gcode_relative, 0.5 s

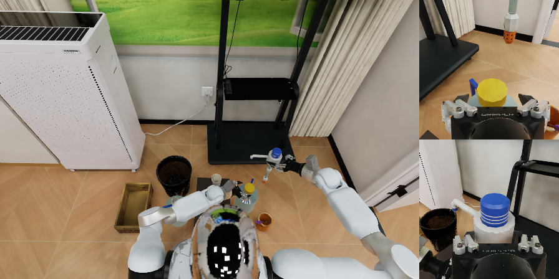R 560 -291 585, 64 60 -48, 69 -73 0, 68. L 536 -204 275, 43 -71 -57, -85 -52 1, 95. Camera -104 36 1549, 63 0 -78, 4 -100 2

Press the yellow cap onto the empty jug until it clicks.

T1 G91 G1 X0.0 Y0.0 Z0.0 A0.0 B0.0 C0.0 S54.2
T2 G91 G1 X16.4 Y-27.9 Z-23.6 A0.1 B0.0 C0.2 S54.9
